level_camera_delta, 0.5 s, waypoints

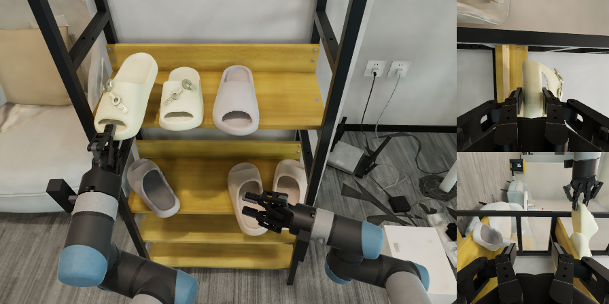R 42 692 483, -94 0 35, -1 -100 -1, 51. L -255 509 534, -2 -14 99, -5 -99 -14, 27. Camera 1401, -1 72 69, 100 1 0

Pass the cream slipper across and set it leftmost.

R506521501500511500499 L505506542482486504473
